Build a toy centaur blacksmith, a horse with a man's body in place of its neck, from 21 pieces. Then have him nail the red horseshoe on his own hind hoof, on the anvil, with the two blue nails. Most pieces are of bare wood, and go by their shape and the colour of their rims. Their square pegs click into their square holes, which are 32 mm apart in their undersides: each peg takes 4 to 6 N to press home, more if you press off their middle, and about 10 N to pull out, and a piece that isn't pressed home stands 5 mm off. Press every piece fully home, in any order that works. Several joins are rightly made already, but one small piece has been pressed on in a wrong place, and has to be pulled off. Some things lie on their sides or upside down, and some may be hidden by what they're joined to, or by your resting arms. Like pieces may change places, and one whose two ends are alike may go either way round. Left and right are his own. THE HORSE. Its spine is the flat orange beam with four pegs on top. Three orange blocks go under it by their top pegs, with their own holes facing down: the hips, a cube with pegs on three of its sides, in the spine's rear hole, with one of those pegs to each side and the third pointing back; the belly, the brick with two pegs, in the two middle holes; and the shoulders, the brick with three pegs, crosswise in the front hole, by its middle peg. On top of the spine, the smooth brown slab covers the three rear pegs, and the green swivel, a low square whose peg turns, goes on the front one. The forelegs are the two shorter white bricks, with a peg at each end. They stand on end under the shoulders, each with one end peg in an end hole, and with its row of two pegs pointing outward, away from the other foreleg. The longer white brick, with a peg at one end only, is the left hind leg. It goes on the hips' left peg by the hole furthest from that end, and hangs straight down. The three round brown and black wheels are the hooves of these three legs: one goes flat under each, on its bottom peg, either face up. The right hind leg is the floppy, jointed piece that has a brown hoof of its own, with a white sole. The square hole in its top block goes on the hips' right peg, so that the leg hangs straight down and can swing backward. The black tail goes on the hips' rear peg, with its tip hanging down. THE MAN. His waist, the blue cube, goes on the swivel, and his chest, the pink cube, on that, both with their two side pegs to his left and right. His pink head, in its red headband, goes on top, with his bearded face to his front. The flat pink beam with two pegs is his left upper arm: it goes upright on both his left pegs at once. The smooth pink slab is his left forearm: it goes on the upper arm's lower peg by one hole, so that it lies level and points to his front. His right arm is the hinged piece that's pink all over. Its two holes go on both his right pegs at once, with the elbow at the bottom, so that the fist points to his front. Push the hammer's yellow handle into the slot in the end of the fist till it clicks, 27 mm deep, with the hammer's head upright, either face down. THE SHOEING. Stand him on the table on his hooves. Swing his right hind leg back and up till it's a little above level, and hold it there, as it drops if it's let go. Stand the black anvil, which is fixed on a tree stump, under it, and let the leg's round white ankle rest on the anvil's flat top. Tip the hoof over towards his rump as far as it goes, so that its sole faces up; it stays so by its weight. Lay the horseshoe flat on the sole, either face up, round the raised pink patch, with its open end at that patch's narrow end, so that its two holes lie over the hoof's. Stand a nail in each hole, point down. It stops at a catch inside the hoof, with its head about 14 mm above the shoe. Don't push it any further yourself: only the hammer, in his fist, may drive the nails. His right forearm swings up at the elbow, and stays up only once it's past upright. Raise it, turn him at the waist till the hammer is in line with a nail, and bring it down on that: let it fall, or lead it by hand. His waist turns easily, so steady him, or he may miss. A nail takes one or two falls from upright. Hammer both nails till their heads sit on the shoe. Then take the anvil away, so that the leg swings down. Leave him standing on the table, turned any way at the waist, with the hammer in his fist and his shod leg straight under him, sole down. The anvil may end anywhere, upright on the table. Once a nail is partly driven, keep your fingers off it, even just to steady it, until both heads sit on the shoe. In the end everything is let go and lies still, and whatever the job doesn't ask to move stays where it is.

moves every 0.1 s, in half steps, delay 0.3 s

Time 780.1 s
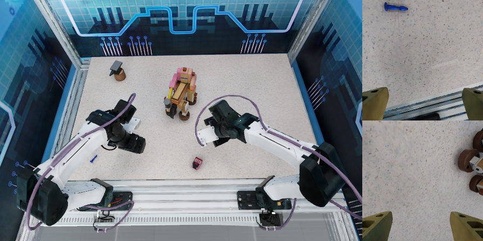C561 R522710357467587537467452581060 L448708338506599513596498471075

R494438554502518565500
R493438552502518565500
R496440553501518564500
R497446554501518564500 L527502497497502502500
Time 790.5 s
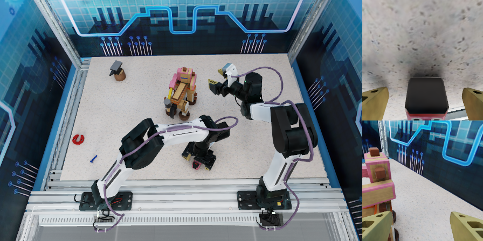C561 R530687413430510571570492571060 L513734328487598483587503450065

L500498500500500500486
L500498500500500500486
L500498500500500500486
hold
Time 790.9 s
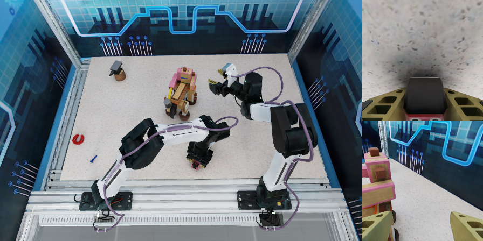C561 R530687413430510571570492571060 L513734328487598483587503450032

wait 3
L494472499
L488446496
L480406491
L472366490
L473342510515498493490
L469340529526496488490
L465368553535494487490
L465396572543490489490
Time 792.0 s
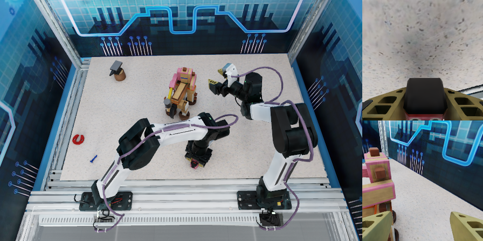C561 R530687413430510571570492571060 L511726327487598483587503450032

L469416589549488488490
L471422599553486487490
L477422605557486482490
L484424608559486481490
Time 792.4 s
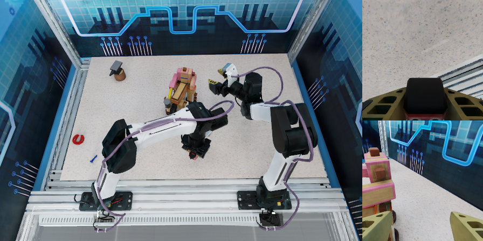C561 R530687413430510571570492571060 L509708332495600495587502451032

L487424610560488478490
L490424614561488477490
L491420615563488476490
L492414617565488475490
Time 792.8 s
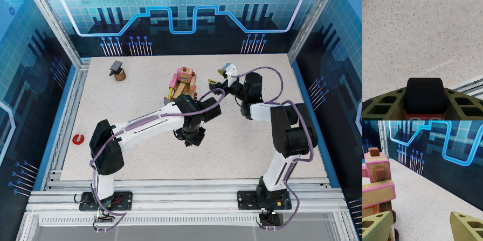C561 R530687413430510571570492571060 L506700343501599516589506456032

L493408619566486474490
L493404619565486472490
L493400619567486471490
L492396617569486470490
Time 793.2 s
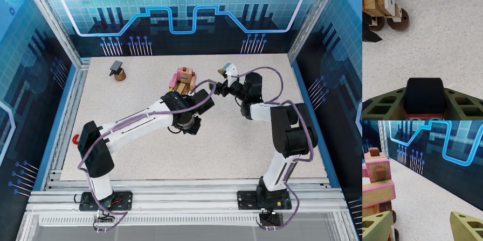C561 R530687413430510571570492571060 L504693355508592537591509460032

L492392617569486470490
L493384616570484469490
L492378617572484468490
L491374615572484468490
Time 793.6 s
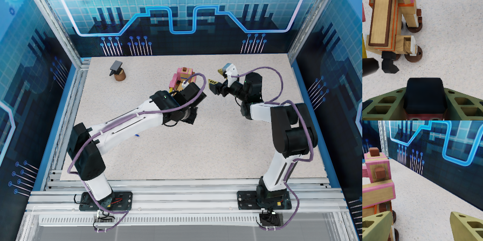C561 R530687413430510571570492571060 L502687368514581557593509465032

L487370613571484466490
L490382587559484469490
L486376582559484469490
L484372586563484469490
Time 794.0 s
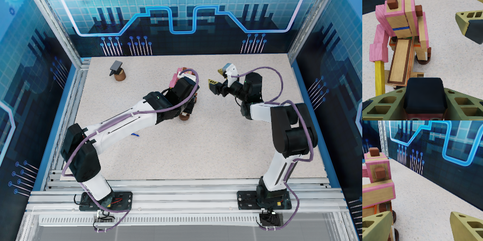C561 R530687413430510571570492571060 L502680381518564574595509469032

L477366598568482466490
L479388604560482468490
L485410600551484472490
L496438590541488479490
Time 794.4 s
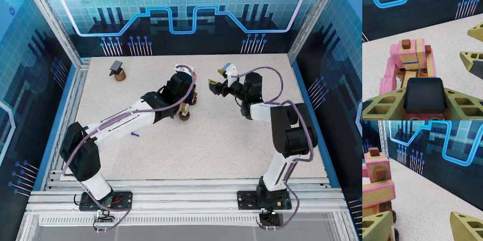C561 R530687413430510571570492571060 L502673391521547586596507473032

L499454577532490484490
L501450564530492483490
L500438555526492481490
L500432548525494479490
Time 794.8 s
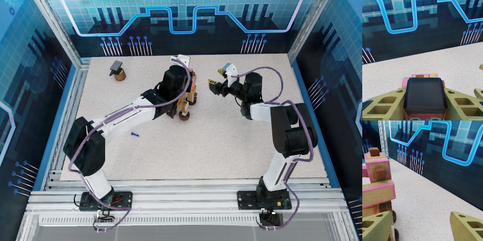C561 R530687413430510571570492571060 L500669403520533592597505478032

L500430545525494479490
L499434543524494482490
L501438542522496483490
L501440542522496483490
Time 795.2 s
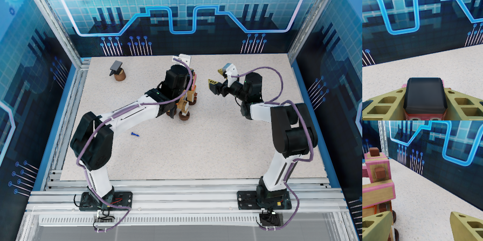C561 R530687413430510571570492571060 L501672408518531593598506479032

L500438540521496482490
L498434534521496482490
L496434531520494483490
L495434529520494483490
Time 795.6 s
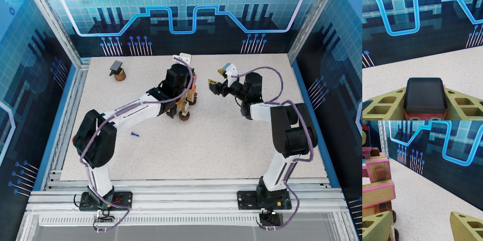C561 R530687413430510571570492571060 L501673411518530594598506479032

L495434529520494483490
L493434530520494483490
L493434530520494483490
L495434529520494483490
L495434529520494483490
L493434530520494483490
L493434530520494483490
L495434529520494483490
L493434530520494483490
L495434529520494483490
L494434528520494483490
L494434528520494483490
L492434529520494483490
L492434529520494483490
L494434528520494483490
L494434528520494483490
L492434529520494483490
L492434529520494483490
L494434528520494483490
L494434528520494483490
L492434529520494483490
L494434528520494483490
L494434528520494483490
L494434528520494483490
L492434529520494483490
L492434529520494483490
L493436526520494483490
L495436525521494484490
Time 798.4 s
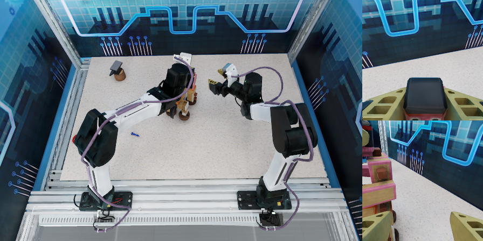C561 R530687413430510571570492571060 L502673411519529594598506479032

L495438525521494484490
L493436523521494484490
L488410534528492477490
L484380541537490469490
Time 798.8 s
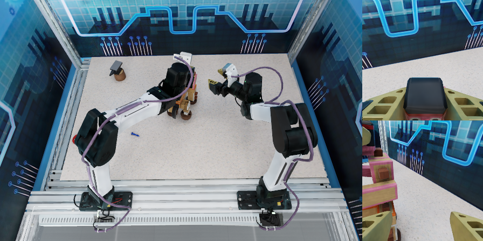C561 R530687413430510571570492571060 L502673412519529594598505478032

L484382541537490469490
L486392533535490473490
L491422520526492481490
L494442513519494485490
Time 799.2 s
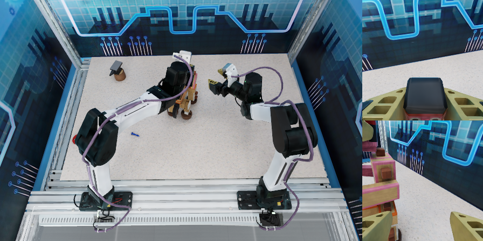C561 R530687413430510571570492571060 L502670414519525595598503480032

L495460508512496490490
L498470504510496494490
L499478503507496496490
L498484501505498497490
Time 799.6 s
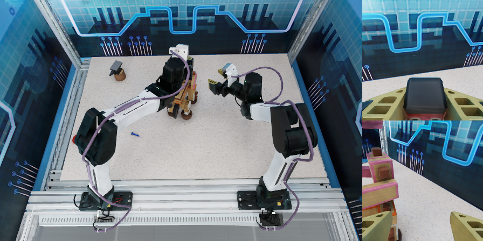C561 R530687413430510571570492571060 L501664416519519596598499481032

L498488501
L497494499502498499490
L501500497500498500490
L498506497498498501490
L497502499
L499500498
hold
L499494498
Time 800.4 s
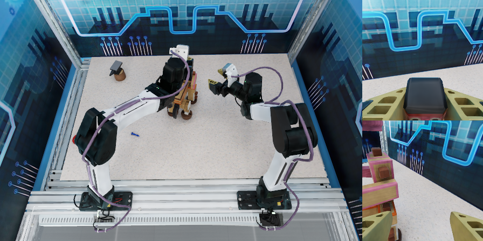C561 R530687413430510571570492571060 L501665416519520596598500481032

L499494498
L499494498
L499494498
L499494498
L499494498
L499494498
L497494499
L497494502
L497494502
L497492502
L497492502
L497492502
L497492502
L498492501
L497492502
L498494501
L498494501
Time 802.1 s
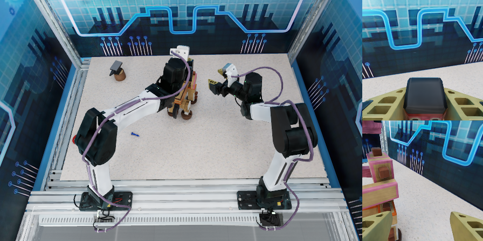C561 R530687413430510571570492571060 L501666415518521596598501481032

L498494501
L500494500
L498492501
L500494500
L501498502
L502504503
L502508503503498498490
L503514505
L503518505502496499490
L506522506
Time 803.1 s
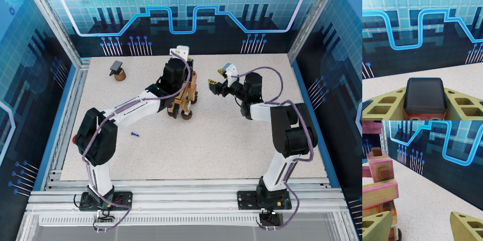C561 R530687413430510571570492571060 L501666416518520596598500482032

L505524504
L505524504
L505518504
L505512504
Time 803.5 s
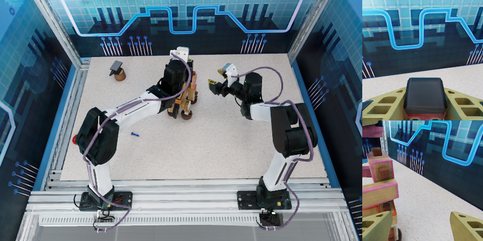C561 R530687413430510571570492571060 L501667416517519597599500483032

L505508504
L504508502
L504510502
L504510502
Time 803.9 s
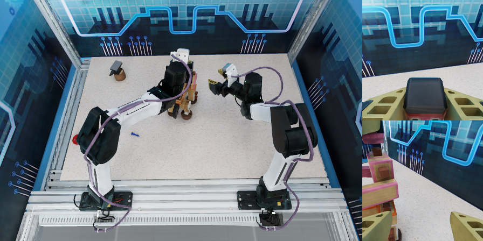C561 R530687413430510571570492571060 L501669416516519597599500483032

L504510502
L504510502
L504510502
L504508502
L504508502
L504506502
L504506502
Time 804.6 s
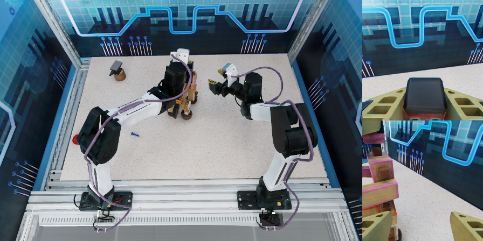C561 R530687413430510571570492571060 L501669416516519597599500484032

L504506502
L504506502
L504506502
L503504501
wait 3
L500502500
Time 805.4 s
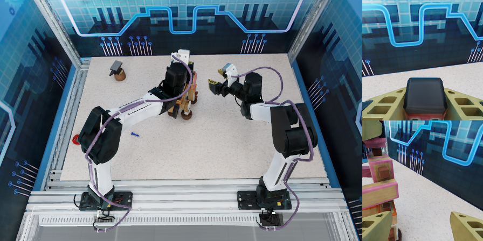C561 R530687413430510571570492571060 L501671416516520597599501483032

L500506500
L500512500
L500516500
L501518502
L501518502
L500514500
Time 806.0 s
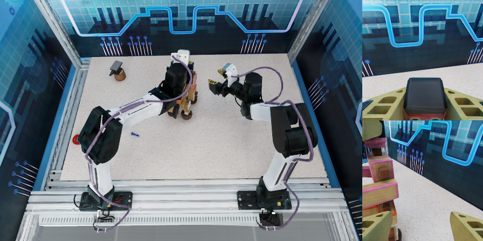C561 R530687413430510571570492571060 L501671416516519597599500484032

L498514501
L498510501
L498510501
L497510499
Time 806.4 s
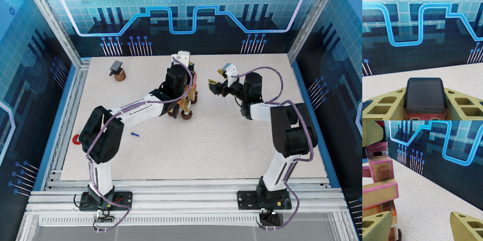C561 R530687413430510571570492571060 L501672416516518597599499483032

L497510499
L497510499
L498510501
L498510501
L498510501
L498510501
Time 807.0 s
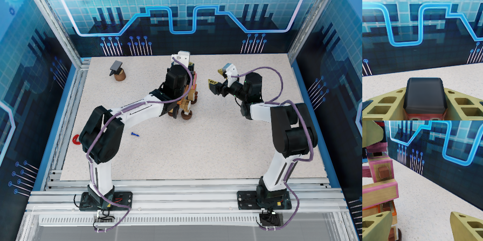C561 R530687413430510571570492571060 L502672416516518597599499483032

L497510499
L497510499
L497510499
L498508501
L498508501
L497508499
L497508499
L498508501
L498508501
L497508499
L498508501
L498508501
L497508499
L497508499
L497522499495500503490
L498534497492500505490
L500546496487500509490
L498556494484502512490
L500556496484502512490
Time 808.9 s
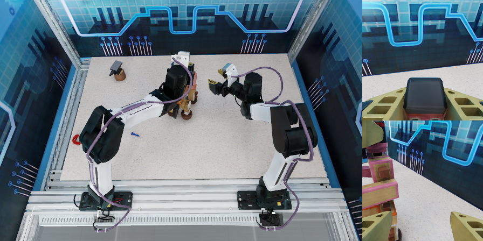C561 R530687413430510571570492571060 L502672416517518597599499483032

L498564494481502515490
L500572493479502516490
L499578491479502518490
L499578491479502518490
L499584491477502520490
L501590490475504521490
L500596488474504522490
L500602488472504523490
L500598488472504523490
L499592487474504522490
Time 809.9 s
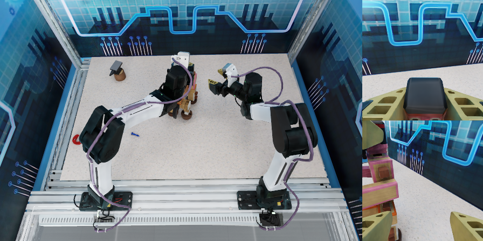C561 R530687413430510571570492571060 L502673416516518597599498484032

L499592487474504522490
L499592487474504522490
L499592487474504522490
L499592487474504522490
L499592487474504522490
L499592487474504522490
L499592487474504522490
L499592487474504522490
L499592487474504522490
R515512486499500498505 L500576488479504518490
R528524470499500498505 L499560491481502515490
R521540451495492496500 L500548493486502511490
R507530444498486494500 L501534494489502509490
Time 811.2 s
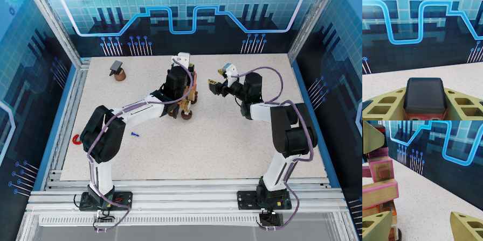C561 R530687413430511571570492571061 L502674416516518597599499484032

R496502453507482496500 L501530494491502508490
R480498451507478493500 L501518497494502506490
R470504446505474492500 L501508497497500502490
R467510445502474492500 L500500500498500501490
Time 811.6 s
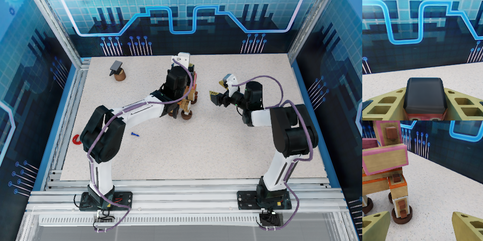C561 R531700406429520568569499573064 L502674416516518597599499484032

R460524438498470489500
R454530432495468489500
R457530433494470490500
R458530434494470490500 L502500499498506501490
